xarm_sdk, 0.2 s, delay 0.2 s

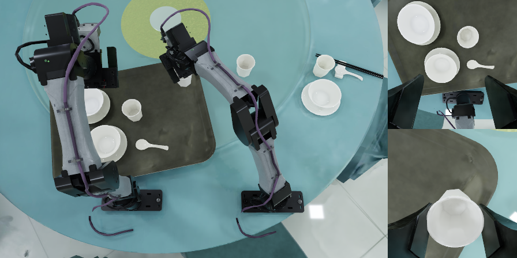R 432 69 77, 44 30 -84, 56 -83 0, 64. L 274 280 286, 47 2 -88, 2 -100 -1, 87. Camera -124 -4 1003, 35 3 -94, 1 -100 -3
right.set_servo_cartesian([431.9, 69.5, 77.2, -179.7, -32.4, 34.0])
right.set_gripper_position(622)
left.set_servo_cartesian([274.2, 280.1, 285.9, -179.1, -27.9, 1.0])
left.set_gripper_position(849)

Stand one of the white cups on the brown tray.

right.set_servo_cartesian([432.4, 79.5, 62.5, -180.1, -33.6, 35.4])
right.set_gripper_position(504)
left.set_servo_cartesian([274.1, 280.0, 286.0, -179.1, -27.9, 1.0])
